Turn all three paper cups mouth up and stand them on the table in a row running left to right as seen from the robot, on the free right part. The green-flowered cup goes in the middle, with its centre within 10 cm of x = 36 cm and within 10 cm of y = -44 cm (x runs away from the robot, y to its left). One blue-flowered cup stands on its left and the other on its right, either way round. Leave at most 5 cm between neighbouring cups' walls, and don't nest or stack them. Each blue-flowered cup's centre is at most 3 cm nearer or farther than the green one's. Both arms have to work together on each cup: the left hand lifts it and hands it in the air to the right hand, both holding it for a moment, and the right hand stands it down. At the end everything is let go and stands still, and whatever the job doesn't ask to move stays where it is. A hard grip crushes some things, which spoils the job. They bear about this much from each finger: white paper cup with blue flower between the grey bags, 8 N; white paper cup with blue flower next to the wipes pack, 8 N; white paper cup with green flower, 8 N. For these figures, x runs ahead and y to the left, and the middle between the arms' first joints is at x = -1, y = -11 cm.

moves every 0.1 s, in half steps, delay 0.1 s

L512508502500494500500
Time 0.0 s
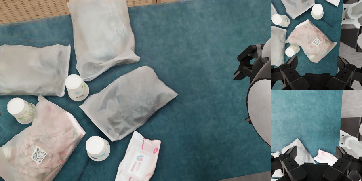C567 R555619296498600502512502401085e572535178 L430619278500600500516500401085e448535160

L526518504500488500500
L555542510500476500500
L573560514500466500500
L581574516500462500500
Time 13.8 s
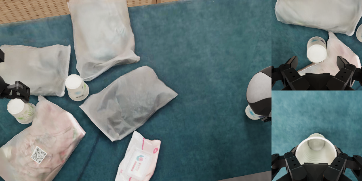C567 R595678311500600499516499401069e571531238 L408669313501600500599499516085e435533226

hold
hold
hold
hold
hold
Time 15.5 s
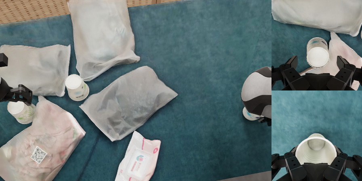C567 R595682311500600500516500401069e570532242 L407675313501600499599499516085e434535231

R502506500 L500514502
R502504500 L500512500502500500470
R502504498 L500514500502500500470
R500504500 L502512500502500502474
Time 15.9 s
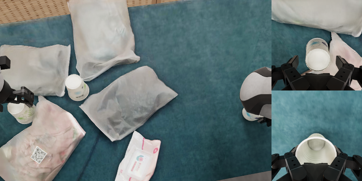C567 R595683311500600500516500401069e569533243 L407678313501600500599499516077e433536233

L502506500500500502483
L502500500500500500492
R502498500500500500516
R502498498500500500516
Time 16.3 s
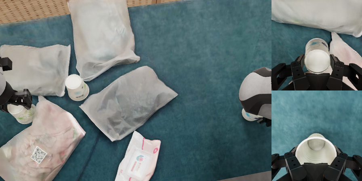C567 R595683311500600500516500401070e569533244 L408679313500600500599500516055e433537234

R500498498500500500513
hold
hold
hold
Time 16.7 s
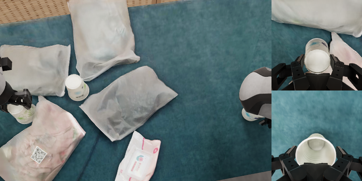C567 R595683311500600500516500401085e569533243 L408679313501600500599499516055e433537234

R500490498 L500502500
R500482498 L500506500
R500462498 L500510500
R498448498 L500512500
R492434499499500508500 L500510502
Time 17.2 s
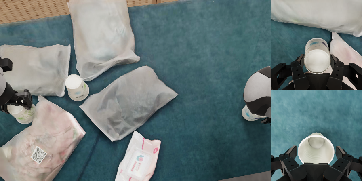C567 R595678312500600500516500401085e571531238 L408680313501600500599499516055e433537234

R486432496498500514500 L500508502
R482442497494500527500 L500508502
R478452499493500535500 L500510502
R471460504494500540500 L500508502
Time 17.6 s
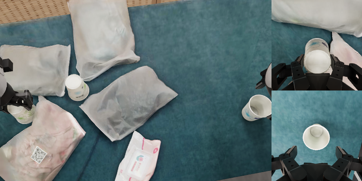C567 R591665311486599498515500401085e574528226 L408681313501600500599499516055e433537235

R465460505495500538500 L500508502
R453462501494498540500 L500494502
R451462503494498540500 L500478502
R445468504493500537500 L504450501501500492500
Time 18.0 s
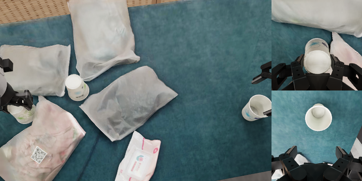C567 R583657311459591494516500401085e575528226 L408680313501600500599499516055e433537234

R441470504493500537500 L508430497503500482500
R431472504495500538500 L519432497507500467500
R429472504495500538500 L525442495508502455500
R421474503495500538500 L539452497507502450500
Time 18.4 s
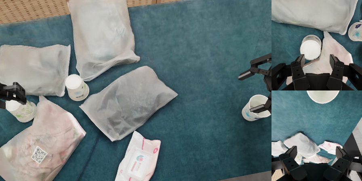C567 R570650311435576490516500401085e575529230 L411667313518598503597482516055e433533225

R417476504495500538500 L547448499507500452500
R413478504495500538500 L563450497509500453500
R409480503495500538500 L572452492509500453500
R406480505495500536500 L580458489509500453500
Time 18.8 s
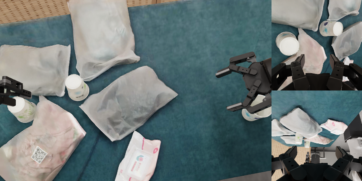C567 R551645311417554487516500401085e572530236 L422656312551585508584448514055e432532221

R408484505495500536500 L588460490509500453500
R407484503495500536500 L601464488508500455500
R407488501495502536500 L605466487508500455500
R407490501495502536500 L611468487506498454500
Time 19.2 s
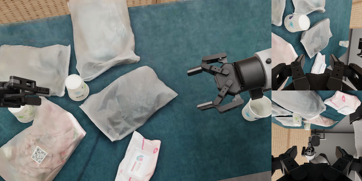C567 R531641311406530485516500401085e569533244 L442647310578562512561421510055e433531220

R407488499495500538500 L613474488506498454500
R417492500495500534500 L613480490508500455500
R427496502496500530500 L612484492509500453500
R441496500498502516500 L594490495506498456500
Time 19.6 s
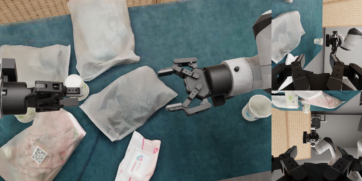C567 R512639310401504484516500401085e564537253 L467640307594530515530405504055e433532222

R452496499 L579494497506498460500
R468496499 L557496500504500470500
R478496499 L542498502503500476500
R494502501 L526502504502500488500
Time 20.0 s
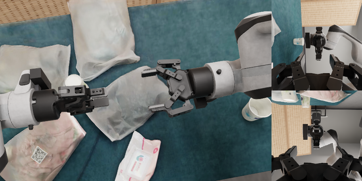C567 R503638310401500484516500401085e561538255 L482638306599503516503400500055e432536231

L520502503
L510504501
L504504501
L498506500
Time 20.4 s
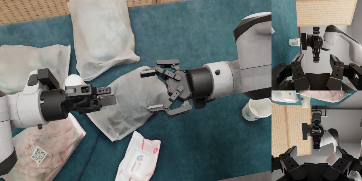C567 R503638310401500485515500401085e561538255 L486638307599499516499400499055e431537234

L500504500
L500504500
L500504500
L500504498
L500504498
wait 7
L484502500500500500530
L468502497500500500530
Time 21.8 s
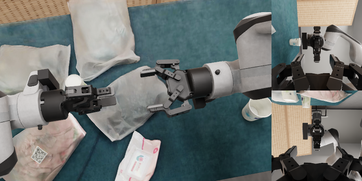C567 R503638310401500485515500401085e561538255 L485638306599500516500400500057e431537233

L442504498498500516526
L432506498494500531518
L423506501492500543509
L423508499494502544500
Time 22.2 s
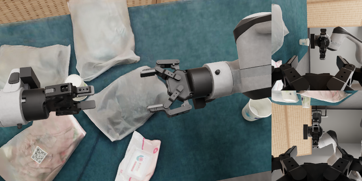C567 R503638310401500485515500401085e561538255 L473640307597516516516401503084e431534228

L415522502492502543500
L410522507492500545500
L409520511492500545500
L410522509492502545500
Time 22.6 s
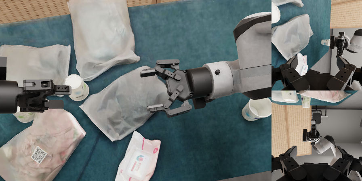C567 R503638310401500485515500401085e561538255 L455644308586548515548412508085e434531219

L410528509492502543500
L408530511492500543500
L414532510492500545500
L416534510492502545500
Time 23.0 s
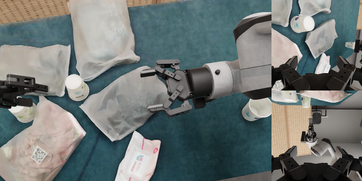C567 R503638310401500485515500401085e561538255 L435649310566575511574433512085e434530217

L424536511492502545500
L426540512492500545500
L434542511492500545500
L440542510492500545500
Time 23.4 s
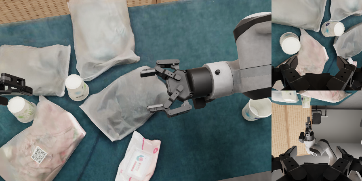C567 R503638310401500485515500401085e561538255 L418656313537593507591462515085e434531219

L452542507492500543500
L463542505492500541500
L477536503494500531500
L482530501495500523500
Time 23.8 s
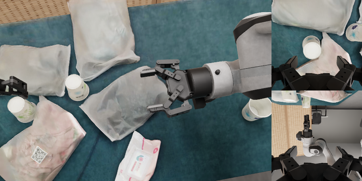C567 R503638310401500485515500401085e561538255 L410664314508600502598492516085e434532223

L486524500496500512500
L492524501
L498516502
L498508502
